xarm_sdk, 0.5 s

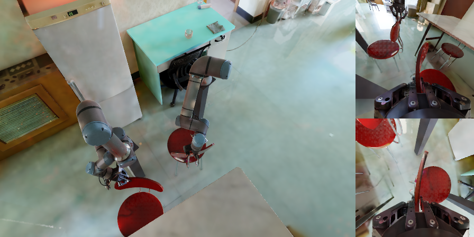R -385 97 -53, 10 -7 -99, 82 -56 12, 17. L -191 566 -54, -48 -41 -78, -76 63 14, 17. Camera -712 618 1455, 35 -37 -86, -72 -69 0
right.set_servo_cartesian([-384.9, 97.3, -52.7, 173.1, 0.2, 55.6])
right.set_gripper_position(167)
left.set_servo_cartesian([-190.8, 566.1, -54.2, 170.2, -37.7, -123.7])
left.set_gripper_position(163)

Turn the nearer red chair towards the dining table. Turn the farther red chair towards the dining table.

right.set_servo_cartesian([-404.3, 62.5, -47.8, 173.3, 0.1, 66.6])
right.set_gripper_position(1)
left.set_servo_cartesian([-176.2, 597.3, -48.7, 170.3, -37.7, -114.7])
left.set_gripper_position(3)
